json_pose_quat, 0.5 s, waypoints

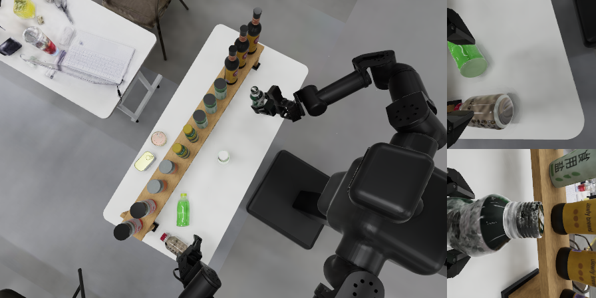R 450 -249 66, 79 -5 -62, -9 -100 -4, 70. L 387 490 103, 34 -12 -93, 20 98 -5, 90. Camera 397 176 1124, 7 -12 -99, -86 -51 0
{"right": {"position": [0.450, -0.249, 0.066], "rotation": [0.003, 0.897, -0.047, 0.439], "gripper": 0.070}, "left": {"position": [0.387, 0.490, 0.103], "rotation": [0.175, 0.097, 0.979, -0.043], "gripper": 0.090}}

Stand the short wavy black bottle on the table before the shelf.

{"right": {"position": [0.449, -0.241, 0.060], "rotation": [0.003, 0.854, -0.028, 0.519], "gripper": 0.045}, "left": {"position": [0.387, 0.552, 0.103], "rotation": [0.131, 0.035, 0.991, -0.005]}}
